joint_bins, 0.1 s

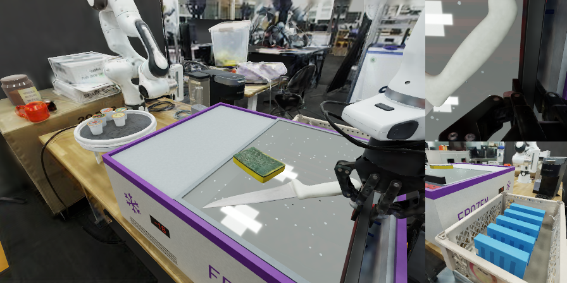R joints -1 -29 46 -153 28 131 -82, 287 274 259, 2 2 -100, -97 -23 -2, 18. Camera 258 629 553, 68 -53 -50, -62 -78 -1

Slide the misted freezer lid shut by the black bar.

130 125 127 126 130 127 128 0
